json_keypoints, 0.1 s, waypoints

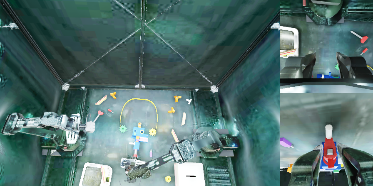R -97 27 41, 51 -9 -86, 13 99 -2, 22. L 1 336 276, 1 -8 -100, 100 2 1, 40. Camera -226 20 1231, 44 -2 -90, 1 -100 2
{"right": {"points": [-158.2, 37.7, 143.7, -99.9, 6.6, 41.4, -94.3, 48.4, 40.5]}, "left": {"points": [0.1, 345.8, 395.4, 31.2, 336.2, 276.1, -28.6, 335.2, 275.5]}}

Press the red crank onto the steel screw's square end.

{"right": {"points": [-156.2, 38.4, 143.8, -98.9, 0.2, 41.7, -91.3, 55.3, 40.5]}, "left": {"points": [0.8, 345.3, 395.7, 32.2, 336.0, 276.4, -28.4, 334.8, 275.9]}}
